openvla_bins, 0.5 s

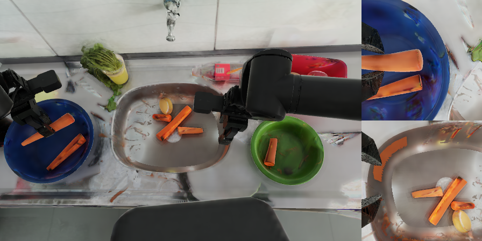R 133 32 819, -12 33 94, 12 -93 34, 52. L -427 25 825, 6 43 90, 50 77 -40, 31. Camera 958, -5 -34 -94

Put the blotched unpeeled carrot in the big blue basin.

92 118 152 129 118 113 138 119 131 165 128 128 128 0
